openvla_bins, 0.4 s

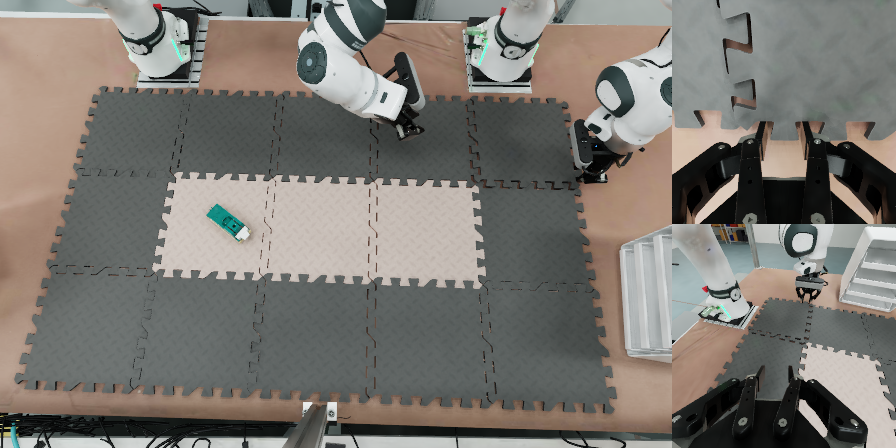R 190 -240 955, 66 11 74, 20 93 -31, 42. L 678 -141 1122, 2 34 94, 3 -94 34, 35. Camera 1041, -1 -32 -95

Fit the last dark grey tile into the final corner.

128 128 128 128 128 128 123 121 128 128 128 128 128 103
